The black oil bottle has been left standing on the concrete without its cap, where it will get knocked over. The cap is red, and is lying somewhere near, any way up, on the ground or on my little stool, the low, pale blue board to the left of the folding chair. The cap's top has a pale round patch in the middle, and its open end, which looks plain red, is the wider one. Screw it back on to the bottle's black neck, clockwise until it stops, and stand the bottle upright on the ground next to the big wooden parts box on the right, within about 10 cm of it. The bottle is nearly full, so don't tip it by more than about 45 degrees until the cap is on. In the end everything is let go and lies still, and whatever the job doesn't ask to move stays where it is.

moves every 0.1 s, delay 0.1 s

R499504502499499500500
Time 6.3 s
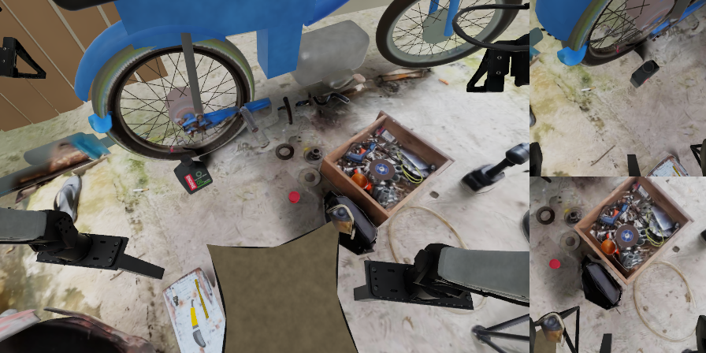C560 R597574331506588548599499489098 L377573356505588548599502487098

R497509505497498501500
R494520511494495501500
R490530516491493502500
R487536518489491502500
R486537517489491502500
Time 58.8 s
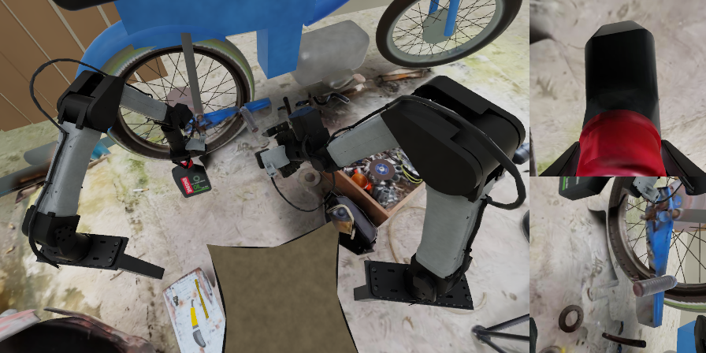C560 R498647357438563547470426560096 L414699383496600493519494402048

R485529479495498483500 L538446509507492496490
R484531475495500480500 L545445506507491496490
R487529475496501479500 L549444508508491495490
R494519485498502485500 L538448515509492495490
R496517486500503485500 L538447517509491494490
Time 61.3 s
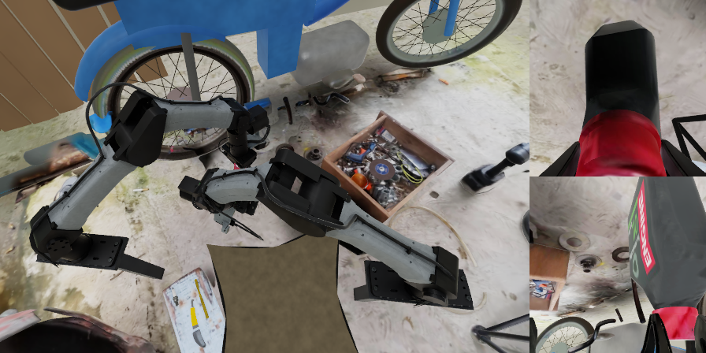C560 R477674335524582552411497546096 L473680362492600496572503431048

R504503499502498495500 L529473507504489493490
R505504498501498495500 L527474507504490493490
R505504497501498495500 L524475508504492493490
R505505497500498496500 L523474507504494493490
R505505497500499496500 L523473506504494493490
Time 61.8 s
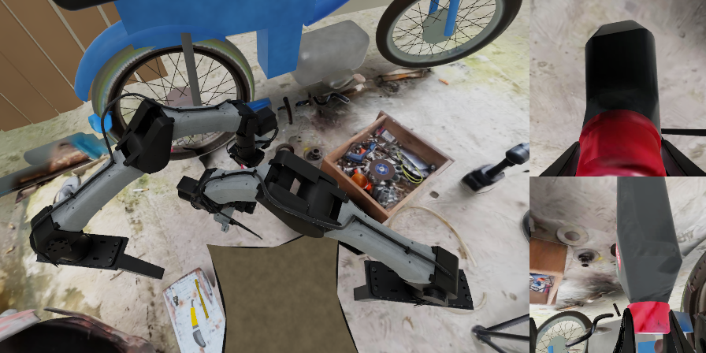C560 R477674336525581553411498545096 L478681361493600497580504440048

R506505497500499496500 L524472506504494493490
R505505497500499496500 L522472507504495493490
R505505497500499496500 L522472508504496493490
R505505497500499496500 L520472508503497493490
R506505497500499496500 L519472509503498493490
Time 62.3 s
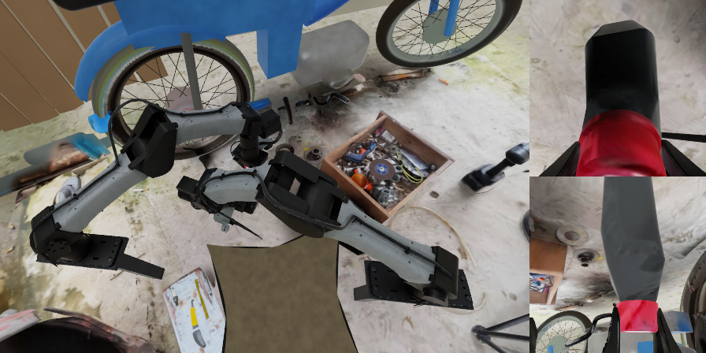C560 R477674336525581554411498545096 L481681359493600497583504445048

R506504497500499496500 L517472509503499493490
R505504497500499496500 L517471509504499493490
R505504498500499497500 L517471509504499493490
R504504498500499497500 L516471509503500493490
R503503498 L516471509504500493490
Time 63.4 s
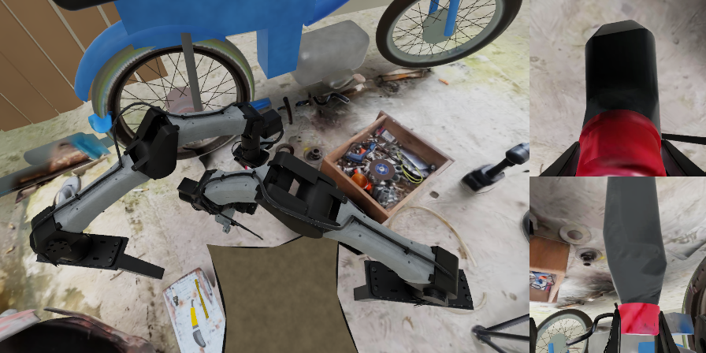C560 R477675336527580553411500545096 L482681359492600497584505446048

R502501499 L516471509504500493490
R502501499 L515471509504500493490
R502501499 L515471509504500493490
R502501499 L515472509503500493490
R502501499 L514472509503500493490
R502501499 L515472509504500493490
R502501499 L514473509503500493490
R502501499 L514473508503500493490
R502501499 L514473508503500493490
R502501499 L513473508503500493490
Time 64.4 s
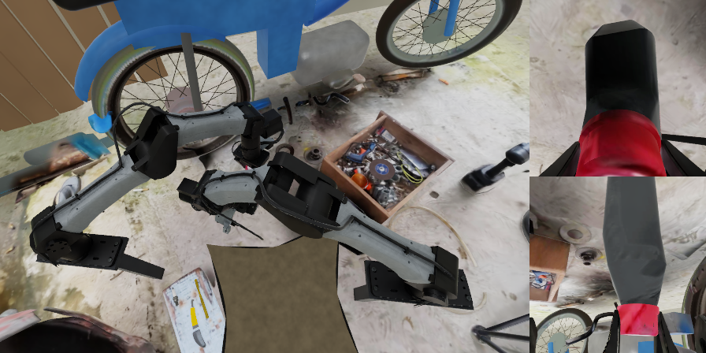C560 R477675336527580554410500545096 L482681359493600497584504446048

R502502499 L513473508503500494490
R502501499 L513473508503500494490
R502502499 L514473508503500493490
R502502499 L514473508503500493490
R501502500 L513473508503500493490
R502506502 L513473508503500494490
R502510505500499500500 L512473507503500494490
R501519512500498502500 L514473508503500493490
R503527518500497503500 L513473508503500494490
R510536521498496500500 L513473507503500494490
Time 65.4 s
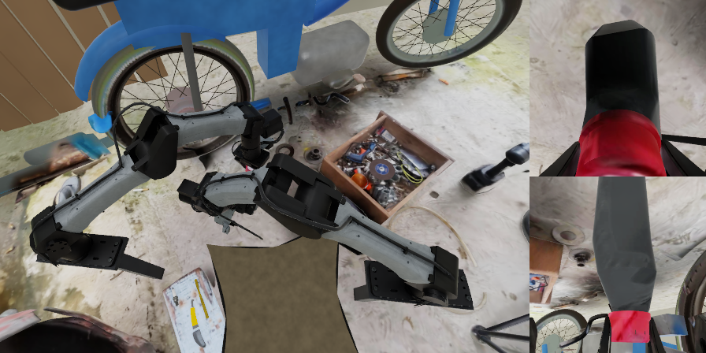C560 R475677337523580556409497542096 L482681359493600497584504447048

R516541523496497498500 L514473508503500493490
R516540521496497498500 L514473508503500493490
R513535517496497499500 L513473508503500494490
R509525510496497500500 L513473508503500494490
R508521507496498500500 L514473508503500493490
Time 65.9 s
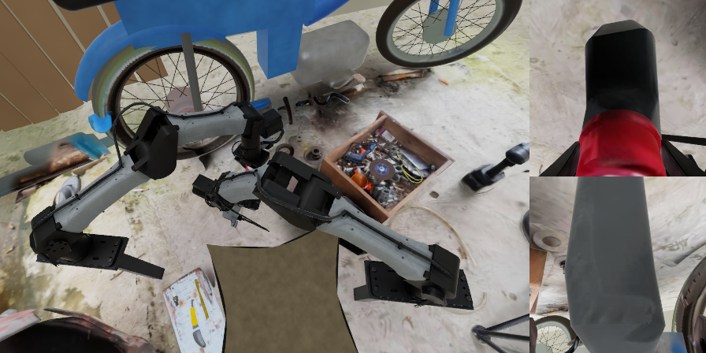C560 R478690346520580557408496538096 L482681359493600497584504447048

R508520507496499500500 L514473508503500493490
R509520507496500500500 L513473508503500494490
R508518508497500501500 L513474508503500494490
R503512509498501502500 L513473508503500493490
R501509508498501502500 L513474508503500494490
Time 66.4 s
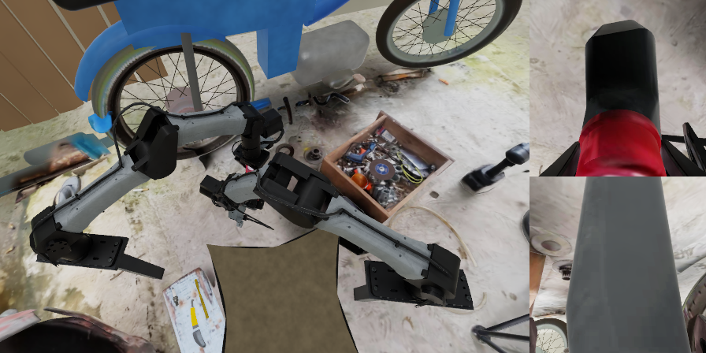C560 R480696348521580556407498536096 L482681360493600497584504447048

R501510508498501502500 L512474507503500494490
R500507507498501503500 L513474508503500493490
R501506508498501503500 L513474508503500494490
R499506509498501504500 L512474507502500494490
R499505508498501504500 L513474508503500494490
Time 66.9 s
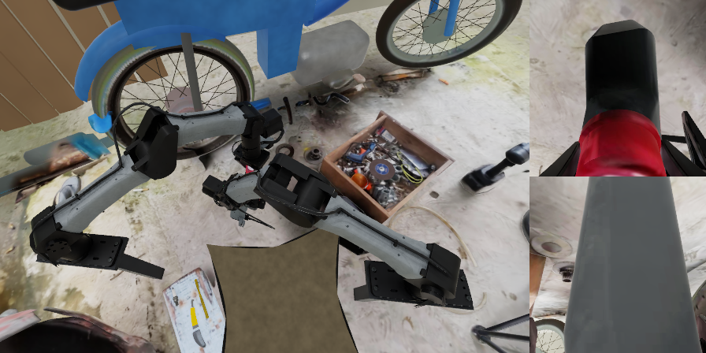C560 R481699349521580556407500536096 L482681360493600497584504447048

R499504506498501503500 L513474508503500494490
R498502505498501503500 L513474508503500494490
R497502505499501504500 L513474508503500494490
R498502504499501504460 L513474507503500494490
R498502504498501503460 L512477507503500494490
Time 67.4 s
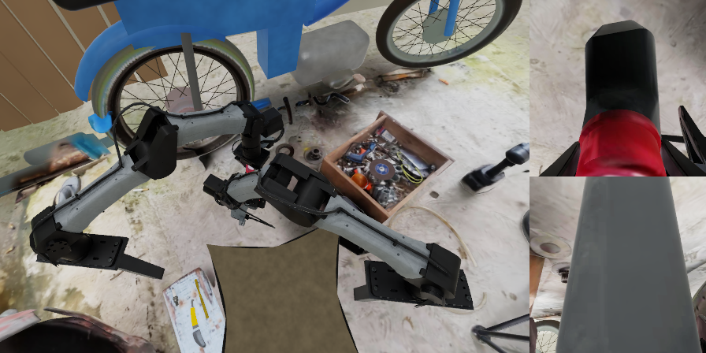C560 R481700350521580556407499536086 L483680360494600497584504447048

R500502503498501502460 L511478506502500494490
R501502503498501502460 L510478506502500495490
R501502503498501502460 L510478506502500495490
R501502503498501502460 L510478507503500495490
R501502503 L510478507503507495490
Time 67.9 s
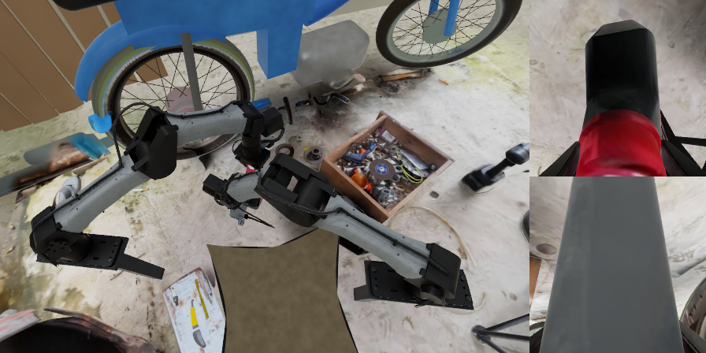C560 R481700350520580556407498536062 L483680360494600497585504447048

R501502503 L510478507502514495490
R501502503 L510478507502521495490
R501502503 L510478507502525495490
R500500500500500500490 L500500500500500500490
R500500500 L500500500500500500490
hold
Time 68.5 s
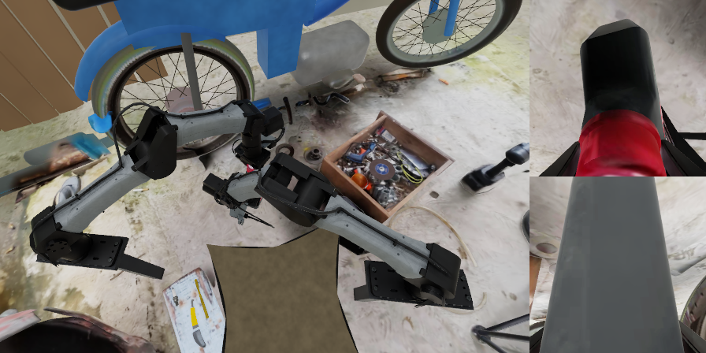C560 R481700351520580557407497537062 L483680360494600498579503439048

hold
hold
L500499500500500500514
L501499500500500500512
L501499500500500500540
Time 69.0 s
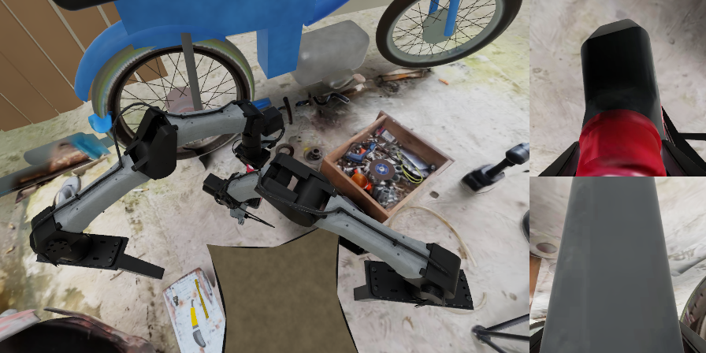C560 R481701350520581555407498536062 L483679360494600498579503439054

R498490506504501501490 L500501500500500500533
R494478513508501502490 L498500498499500501517
R493476514508501501490 L497496497
R494476514508501501490 L495482497
R493475514508502501490 L493468498500500499500
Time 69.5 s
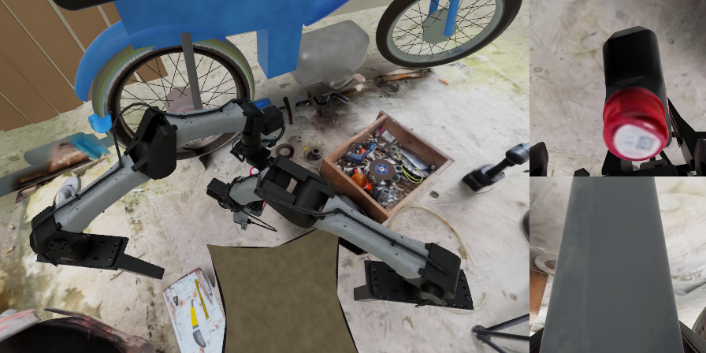C560 R483706347520584550407501536062 L483678360494600498579503439091

R493475514508501501490 L494465498
R496476516509502502490 L491458503502501496500
R498477517509503502490 L485460505503502496500
R502477517508504501490 L482465505502502496500
R509478519508507501490 L475466509503503495500
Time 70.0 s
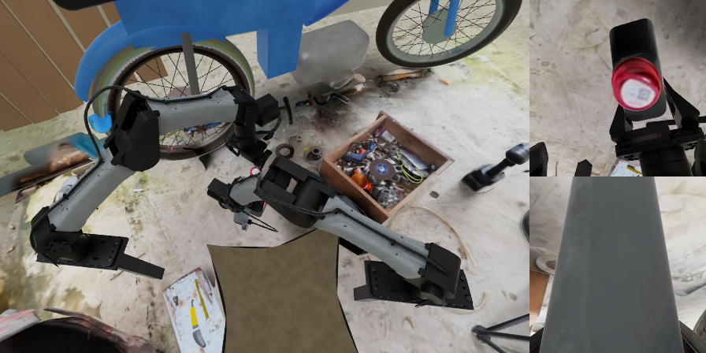C560 R483707347521584550407502536062 L481665359497600500579502439091

R516479522509509501490 L468468510504503494500
R518479522509510501490 L466471507504503495500
R522477525510512501490 L464473503504504495506
R523475528511513502490 L462476500505504495506
R523475528511513502490 L462479497504504496500
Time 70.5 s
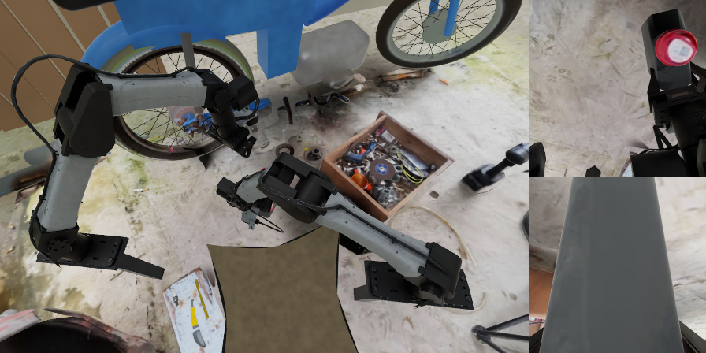C560 R493710347527584546410505543062 L471653363506600507578500438095

R526473529511514501490 L460481494504504497500
R525471531512514502490 L458484492505505496500
R523470531513513502490 L458488489505505497500
R526470531512514501490 L462491489504504498500
R528470532513515501490 L467495489503504498500
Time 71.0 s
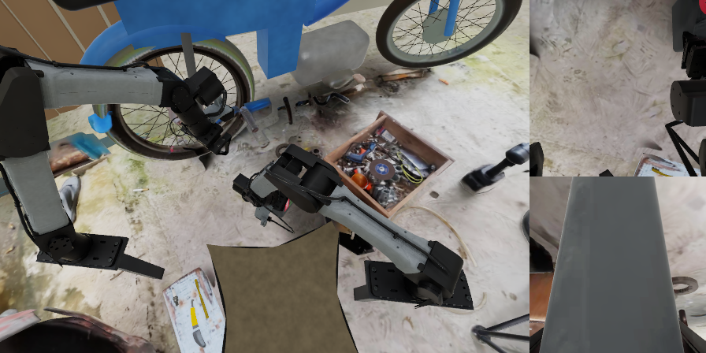C560 R508714349537584541418509556062 L456645361513598515577499436096

R522469532513513501490 L474499491502504499500
R524471533513513501490 L481501493
R526473534513513500490 L488503495
R518473531512510500490 L492504496
R520476532512510499490 L492503497
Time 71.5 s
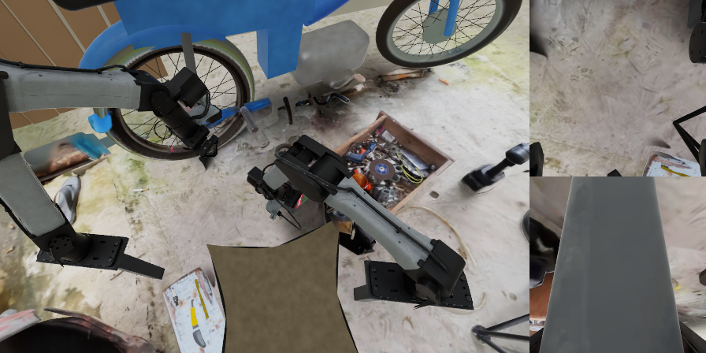C560 R521716354543583535428508569062 L450643359515597517575500434096

R521481533511509499490 L493503497
R523487535511509499490 L493503497
R524491536510508498490 L493503497
R517491530509506497490 L493503497
R515494527509504497490 L493503497
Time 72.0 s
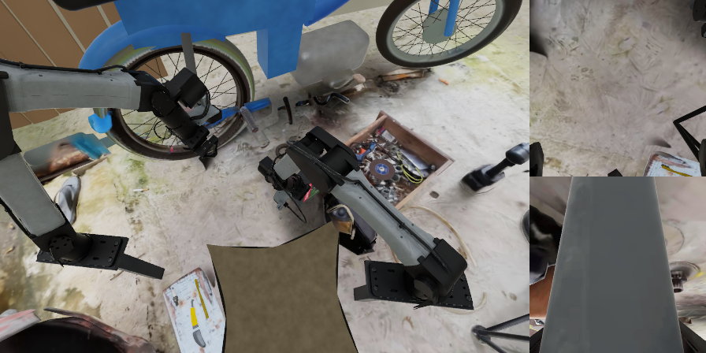C560 R530716361546583533436505577062 L450643359515597517575500434096

R513495525508503497490 L495502498
R513495525508503496490 L496501499
R512492524507503496490 L496501499
R510491523508503496490 L496501499
R508489522508502496490 L496501498
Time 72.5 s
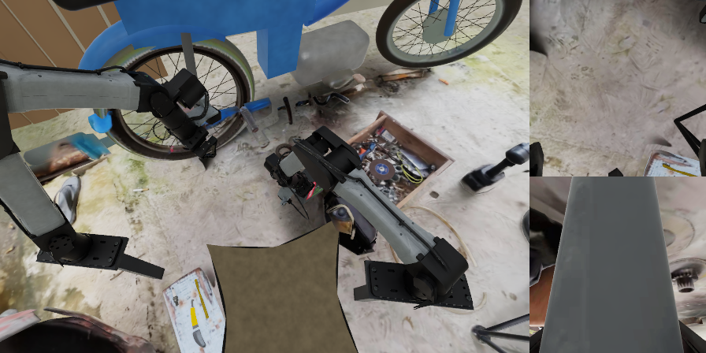C560 R534720364547583531439504579061 L449643358515597517575500433096

R509489521507502496490 L496501498
R510490521507502496490 L497501499
R510489520507502496490 L497501499
R509489519507502496490 L497501499
R508489519507501496490 L498501499
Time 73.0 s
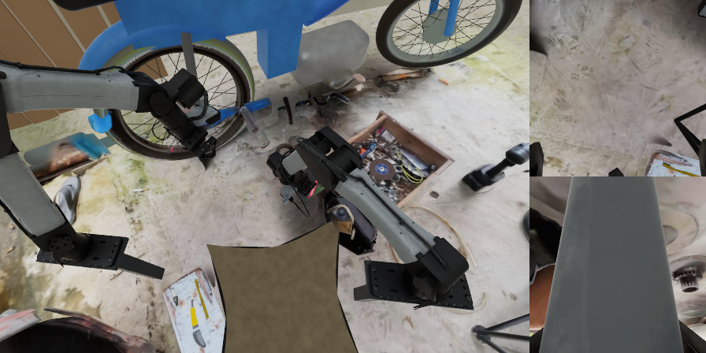C560 R536721366547583531441504581061 L449643358515597517574500433096

R506488518507501496490 L498501499
R505487517507501496490 L498501499
R504486518508501496490 L498501499
R503486517508501496490 L498501499
R503486517508501496490 L498501499
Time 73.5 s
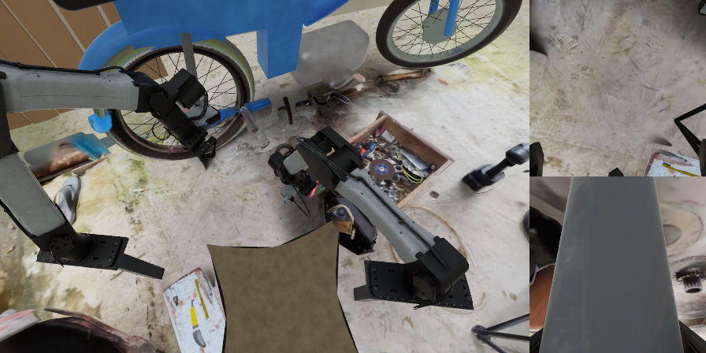C560 R537722367547583530441504581061 L448643358515597517574500433096

R503486517508501496490
R503486517508501496490
R503486517508501496490
R504486515507501496490
R505489511505501496490
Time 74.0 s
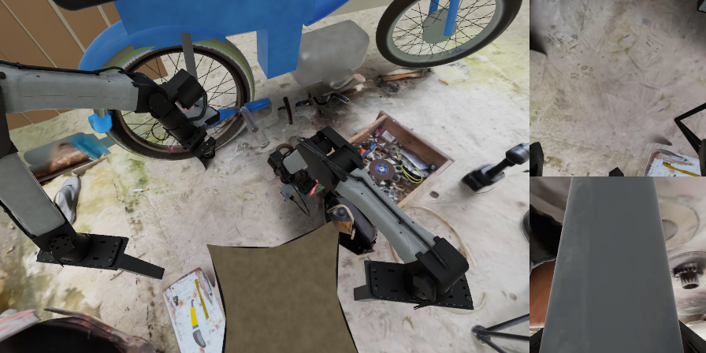C560 R537721368548581532441503581061 L448644358515597517574500433096

R504492508503501497490
R501493507503500499490
R501494505
R502495503
R502495502
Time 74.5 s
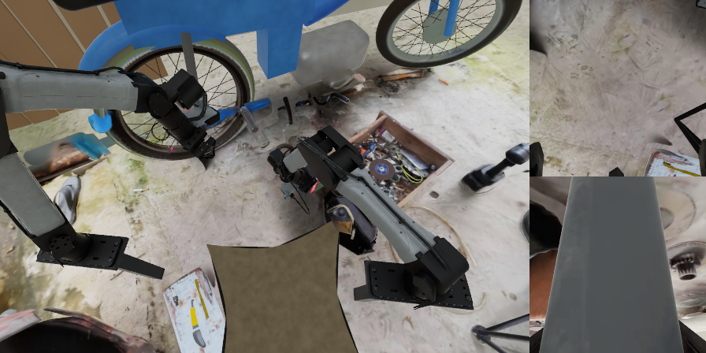C560 R538720370549580534442502581061 L448644358515597517574500433096

R503498503
R504501503
R504501503
R504503503502500498490
R504505504502500497490
R503504505502500497490
R503504505502500497490
R504503505502500498490
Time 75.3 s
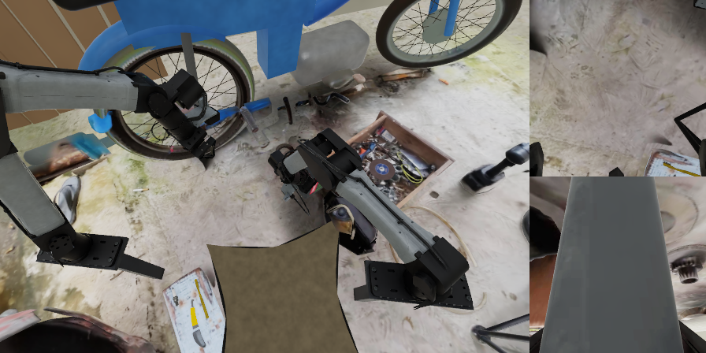C560 R538723371550580535442501581061 L448644358515597517574500433096

R505503504502500497490
R505504504501500497490
R504505503
R503504503
R504504502
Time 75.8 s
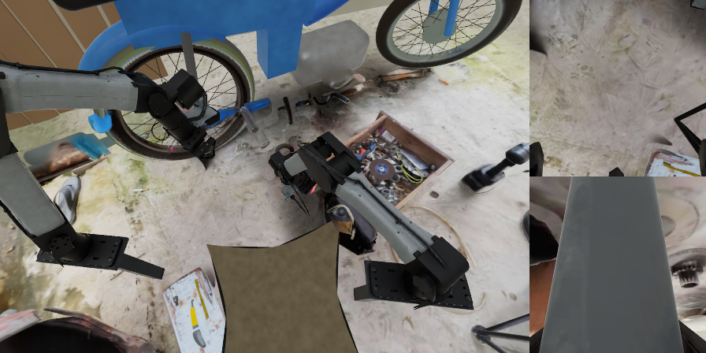C560 R538726372550579535442501581061 L448644358515597517574500433096

R504504502
R504504501
R504504501
R504504501
R504504502
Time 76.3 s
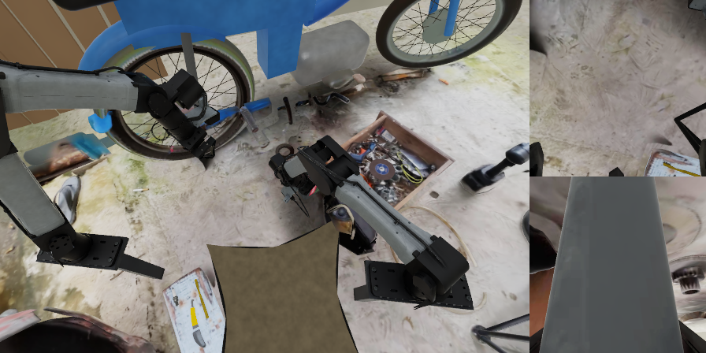C560 R538729372550579535442501581061 L448644358515597517574500433096

R504506501
R504509500
R504510498
R505512496
R500500500500500500490
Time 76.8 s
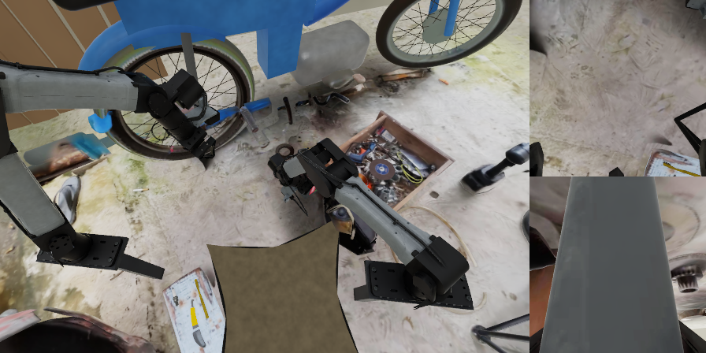C560 R538729373552578536441501581061 L448644358515597517574500433096

hold
hold
hold
R500500500500500500518
R500501500500500500518
R500500500500500500515
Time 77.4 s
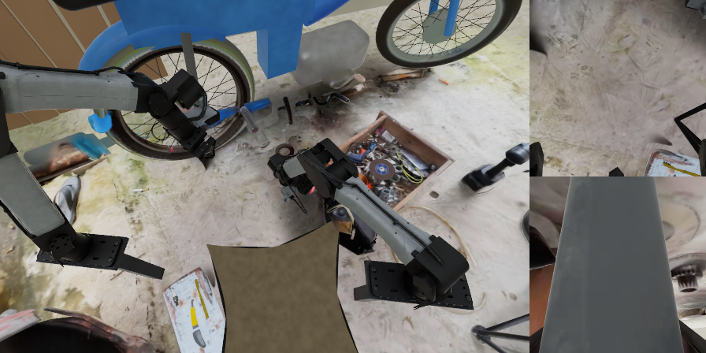C560 R538728374553576537441501581070 L448644358515597517574500433097

R497506495497500503500
R496509493495500505500
R495510492495500505500
R495510491495500506520
R495511491494500506520
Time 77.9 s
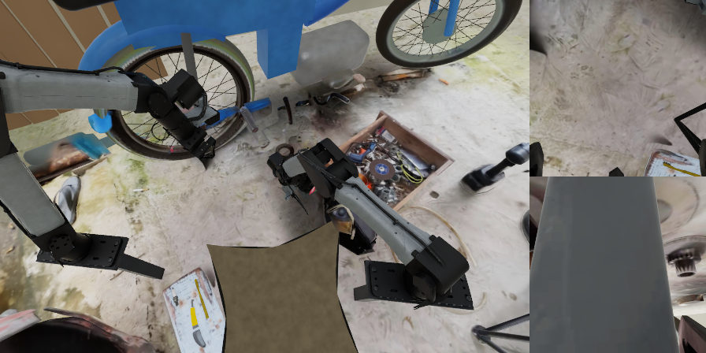C560 R539726376556573540442500581083 L448644358515597517574500433097

R495512490494500506510
R496512490494500506500
R496512490494499506500
R496512489494499505500
R496511488493500505500
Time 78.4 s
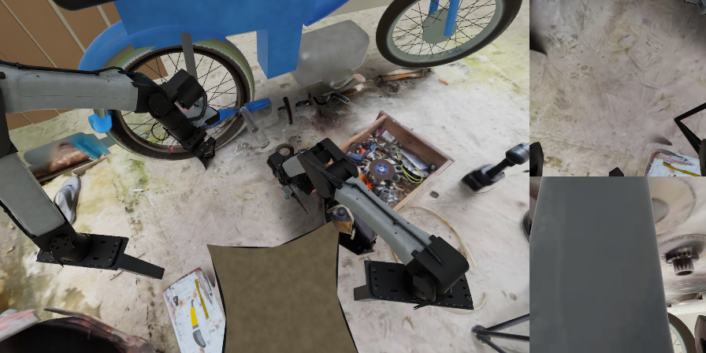C560 R539726376555573541442499581097 L448644358515597517574500433097

R496510486492500505500
R489499484493500506500
R482489480493499505500
R475476476493500506500
R466467475495500507500
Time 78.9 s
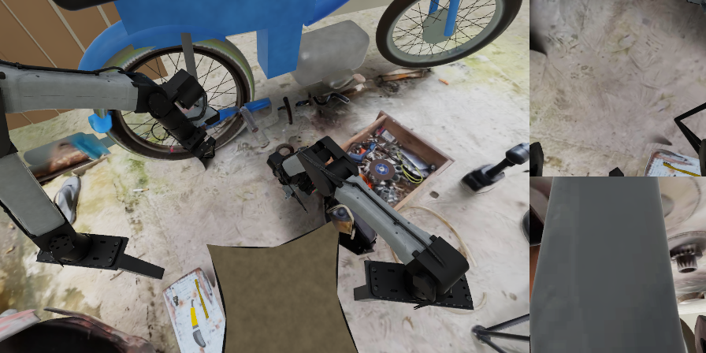C560 R539723375556572540442501581097 L448644358515597517574500433097

R462460472495500507500
R464458469495501507500
R467457466495502507500
R469456464495502507500
R475467467495502507500
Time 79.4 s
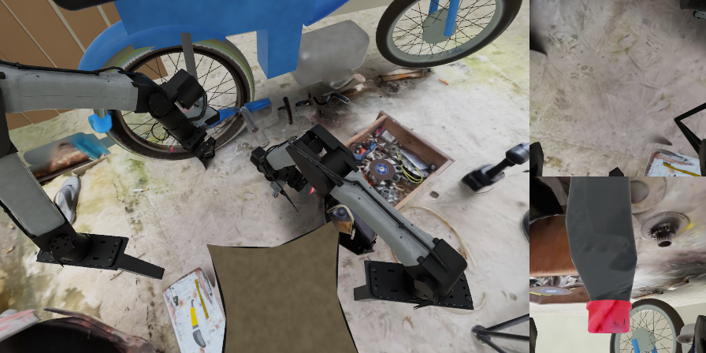C560 R526702369556572541440500580097 L448644358515597517574500433097

R481478472494503507500
R491495476493503505500
R497506478492503505500
R498510479492502505500
R497510480491501504500
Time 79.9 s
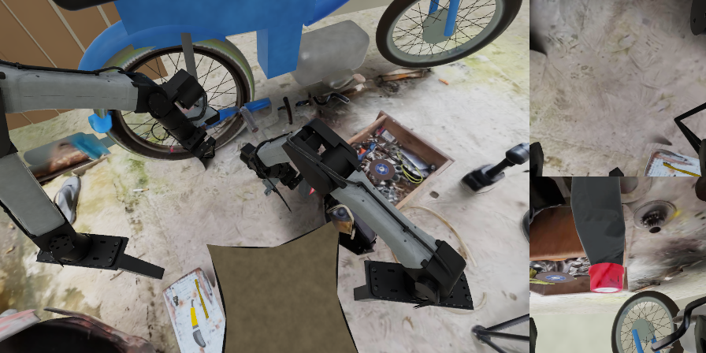C560 R521692366555572543441497581097 L448644358515597517574500433097

R496509481491501505500
R495509482492501505500
R495509482492501505500
R495509482492501505500
R495509482492501505500
R495509482492501505500
R495508483492501505500
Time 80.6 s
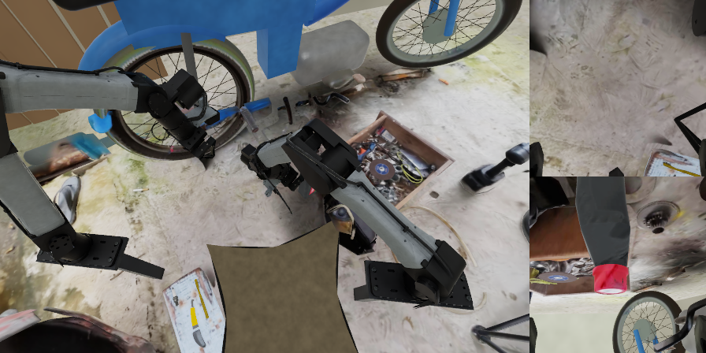C560 R522692365555572542441498581097 L448644358515597517574500433097

R495507487493501505500
R496505492495501504500
R497504494496501503500
R497504494496500503500
R497504495496500503500
